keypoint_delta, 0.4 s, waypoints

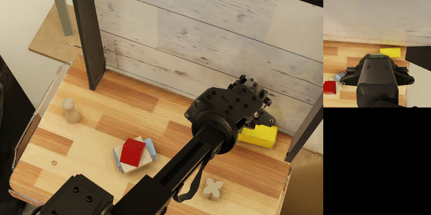R 107 682 291, 11 94 31, 95 0 -31, 29. Camera 771, 0 91 41, 100 0 0

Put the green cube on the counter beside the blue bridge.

R461520494507504488487504495
